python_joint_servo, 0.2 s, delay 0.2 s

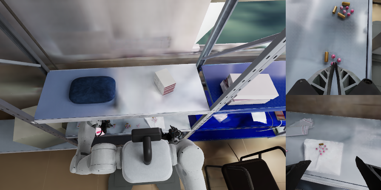R joints -152 -79 93 -131 4 14 6, 249 -184 134, 80 16 -58, 19 -98 -1, 82. L joints 94 -52 -84 -81 19 0 -73, 322 267 22, 9 -49 -86, -98 -18 0, 6. Camera -80 22 1329, 47 -3 -88, -6 -100 0
right.servo_j([-2.648, -1.377, 1.615, -2.281, 0.063, 0.245, 0.099])
right.gripper.move(0.082)
left.servo_j([1.649, -0.908, -1.472, -1.409, 0.338, -0.001, -1.266])
left.gripper.move(0.006)

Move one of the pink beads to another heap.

left.servo_j([1.629, -0.899, -1.428, -1.364, 0.327, -0.022, -1.232])
left.gripper.move(0.000)
